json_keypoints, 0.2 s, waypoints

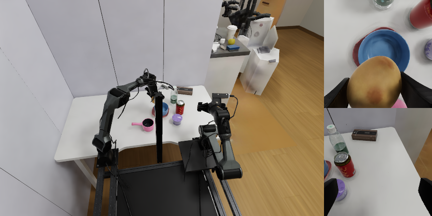R 114 -332 274, 86 -14 -50, -18 -98 -5, 106. L 352 -47 152, 18 -20 -96, -74 -67 0, 65. Camera -554 60 963, 70 -11 -70, -16 -99 0
{"right": {"points": [10.8, -315.7, 333.6, 125.2, -270.2, 277.0, 102.2, -393.8, 270.9]}, "left": {"points": [330.3, -23.1, 268.1, 320.3, -75.2, 152.3, 383.4, -17.8, 152.5]}}

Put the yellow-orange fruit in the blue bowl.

{"right": {"points": [10.9, -315.8, 333.6, 125.3, -270.3, 277.0, 102.2, -393.9, 271.0]}, "left": {"points": [333.7, -52.6, 254.9, 337.0, -91.7, 139.3, 372.0, -62.1, 139.3]}}
